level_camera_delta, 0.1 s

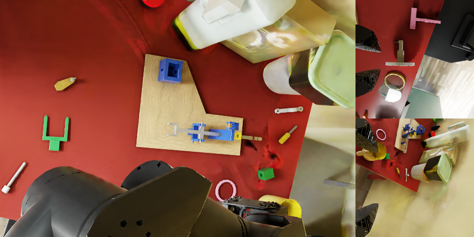R 716 557 -321, -7 59 81, 99 -2 10, 92. L 236 723 -171, -45 89 -2, -89 -45 -2, 33. Camera 868, 37 93 1, 93 -37 0

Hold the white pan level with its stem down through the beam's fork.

L488499504501502504501
